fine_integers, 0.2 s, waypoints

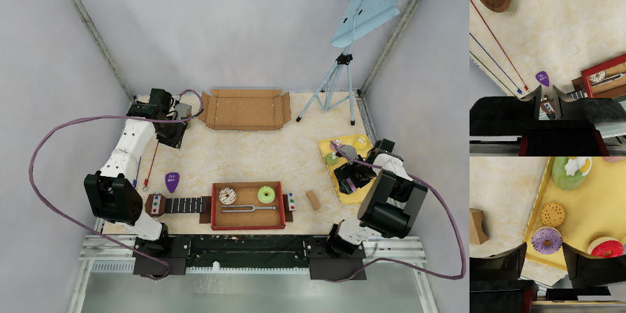R 235 -402 38, 30 21 -93, 53 -85 -2, 79. L 330 256 189, 34 -15 -93, -42 -91 0, 24. Camera -162 0 960, 50 4 -87, 1 -100 -4
23480,-40216,3790,-28541,-8208,-5416,7886,32961,25562,18853,29416,-6403,5627,2390

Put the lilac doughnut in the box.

23494,-40771,2614,-28876,-7940,-5269,7968,32962,25581,18837,29412,-6487,5677,2386
